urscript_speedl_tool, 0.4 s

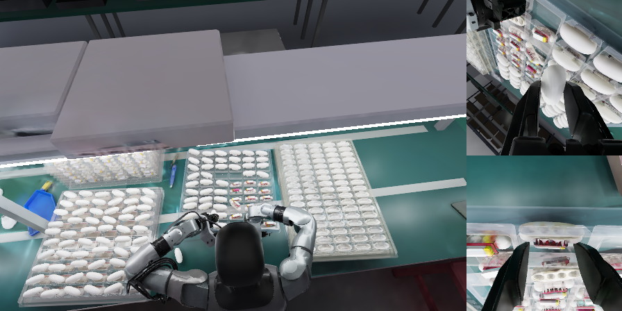R 61 1056 371, 0 99 11, -100 0 1, 46. L -100 951 355, 40 78 49, -79 56 -25, 22. Camera 1079, -2 82 57, 100 3 0

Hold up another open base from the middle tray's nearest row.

speedl(in_tool([0.008, 0.001, -0.002, 0.00, 0.00, 0.00]), a=5) # right
rq_move(111) # right
speedl(in_tool([0.000, 0.000, 0.000, 0.00, 0.00, 0.00]), a=5) # left
rq_move(205) # left
